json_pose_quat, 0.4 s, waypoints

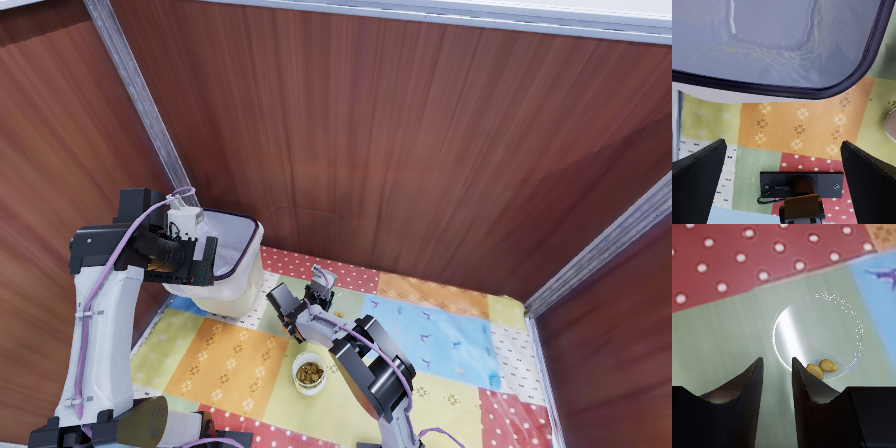R 373 -23 54, 77 -43 -47, -47 -88 4, 21. L 273 270 312, 49 -1 -87, -2 -100 0, 87. Camera -45 -56 871, 67 2 -74, 7 -100 3
{"right": {"position": [0.373, -0.023, 0.054], "rotation": [0.142, 0.835, -0.197, 0.493], "gripper": 0.021}, "left": {"position": [0.273, 0.270, 0.312], "rotation": [0.004, 0.968, -0.008, 0.253], "gripper": 0.087}}

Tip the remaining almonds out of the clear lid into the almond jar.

{"right": {"position": [0.382, -0.022, 0.070], "rotation": [0.142, 0.817, -0.215, 0.516], "gripper": 0.020}, "left": {"position": [0.273, 0.270, 0.313], "rotation": [0.004, 0.967, -0.007, 0.253]}}
